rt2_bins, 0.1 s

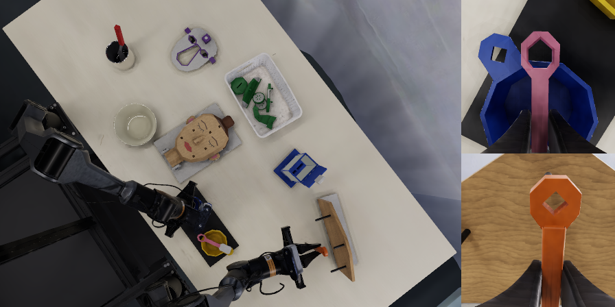R 409 -441 132, 89 -36 -28, -37 -93 1, 12. L 186 -151 46, 11 -20 -97, -88 -48 0, 9. Camera 348 -131 1175, 3 3 -100, 80 -60 0

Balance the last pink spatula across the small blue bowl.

0 130 127 129 128 128 128 255 128 128 127 128 128 128 255
